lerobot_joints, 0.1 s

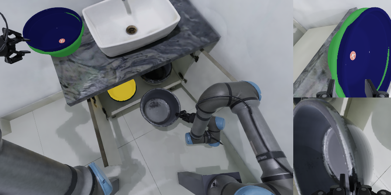R joints -91 -193 -99 56 137 51, 458 -254 -387, 42 70 -58, -39 -43 -81, 14. L joints -50 -112 -102 -35 53 -32, 690 498 176, 62 -26 -74, 67 -31 68, 47. Camera 155 4 752, 38 -4 -93, -9 -100 0
{"right_j1.pos": -91.0, "right_j2.pos": -192.7, "right_j3.pos": -99.0, "right_j4.pos": 56.2, "right_j5.pos": 136.9, "right_j6.pos": 50.6, "right_grip.pos": 16, "left_j1.pos": -50.4, "left_j2.pos": -111.8, "left_j3.pos": -102.5, "left_j4.pos": -34.9, "left_j5.pos": 53.0, "left_j6.pos": -32.5, "left_grip.pos": 54}

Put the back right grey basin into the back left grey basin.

{"right_j1.pos": -91.0, "right_j2.pos": -192.4, "right_j3.pos": -99.0, "right_j4.pos": 56.1, "right_j5.pos": 136.8, "right_j6.pos": 50.7, "right_grip.pos": 0, "left_j1.pos": -50.4, "left_j2.pos": -111.8, "left_j3.pos": -102.5, "left_j4.pos": -34.9, "left_j5.pos": 53.0, "left_j6.pos": -32.5, "left_grip.pos": 55}
